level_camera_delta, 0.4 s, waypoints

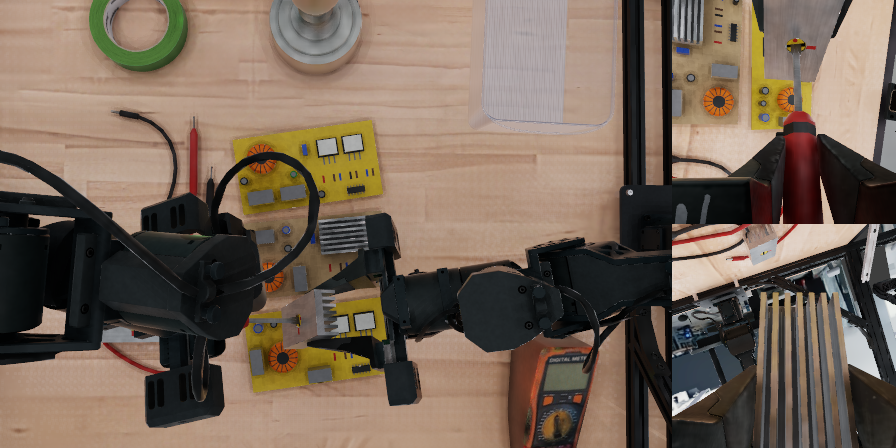R 1 535 -79, -95 24 -17, 8 -34 -94, 44. L -86 497 -75, 35 88 -32, 13 -38 -92, 17. Camera 704, 4 100 3, 100 -4 0

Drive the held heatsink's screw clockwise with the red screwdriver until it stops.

R500500500500499500456 L500499498533517498483
